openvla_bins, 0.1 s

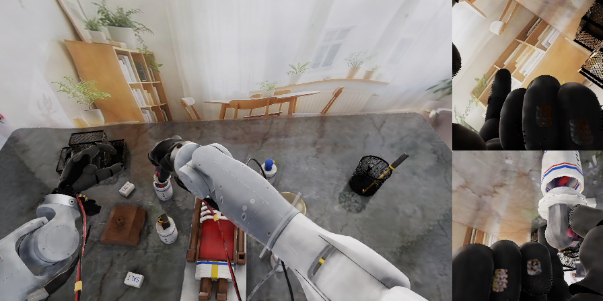R -182 59 738, -48 67 57, 27 73 -63, 25, tips -12 -133 215, -1 -159 198, -6 -114 116, 1 -118 100, 4 -112 83. L -290 28 695, 83 -25 50, -52 -65 55, 42, tips -24 141 199, -13 187 191, -14 134 98, -5 130 90, 3 129 80. Camera 714, 0 -66 -75

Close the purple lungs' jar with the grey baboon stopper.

127 129 129 128 128 126 0 128 128 128 128 128 128 128 128 128 128 128 128 128 128 128 128 128 128 128 128 128 120 128 128 128 128 128 128 128 128 128 128 128 128 128 128 128
